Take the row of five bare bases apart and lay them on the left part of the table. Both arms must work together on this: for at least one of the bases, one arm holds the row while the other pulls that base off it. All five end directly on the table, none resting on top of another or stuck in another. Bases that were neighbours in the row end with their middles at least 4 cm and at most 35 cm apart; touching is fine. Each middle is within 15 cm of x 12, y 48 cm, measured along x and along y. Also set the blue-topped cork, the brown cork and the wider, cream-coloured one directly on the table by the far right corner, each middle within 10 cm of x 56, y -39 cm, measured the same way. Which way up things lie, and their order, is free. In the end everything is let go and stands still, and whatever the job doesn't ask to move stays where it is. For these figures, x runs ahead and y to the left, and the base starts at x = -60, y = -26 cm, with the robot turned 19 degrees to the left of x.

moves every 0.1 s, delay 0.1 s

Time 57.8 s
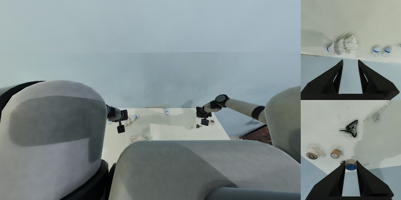C545 R600656353506598517404501527028e611556278 L447640342489591540403499475040e411539267

R495516500 L572497519500504499500e515542524
R499507501 L573501515499504499500
R501502501 L574504512498505499500
L571501516499505499500
L571499518500505499500
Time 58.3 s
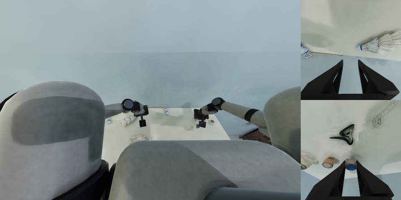C545 R598661353504599517404499526028e608560279 L483639352493591540402500481040e421558281

L570500519500504500500
L570502520501504500500
L570508520501504500505e555531523
L569514518500505500505e560528519
L559522511499504499500
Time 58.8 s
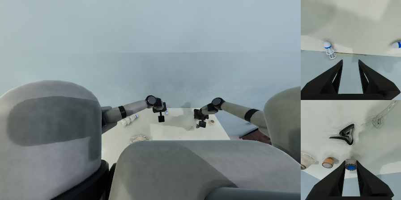C545 R598661353504599517403499526028e608560279 L516642363494591541401500488043e444573294

L551524507499504499500
L534518506500503499500
L522513503
L512505502
L504501500
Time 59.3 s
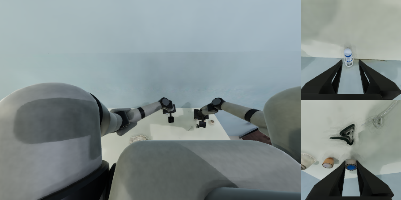C545 R598661353504599517403499526028e608560279 L534652367497591541400500492044e463579298

hold
hold
hold
R500499500500501500520 L502503500500498500500
R500498500500501500520 L504507500500495500500
R499492501500500500512 L504515502500496500495
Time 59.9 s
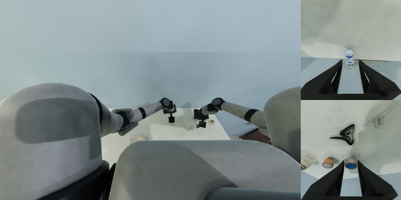C545 R598661353504599517403499526041e609560279 L535653367496591541401501490044e465579298

R499485501 L502519504499498500495
R500472499502500498500 L501516505
R501461500505500497500 L502510504
R501452490509501497500 L503505502500501500495
R501448480511501496500 L501503501500501500495
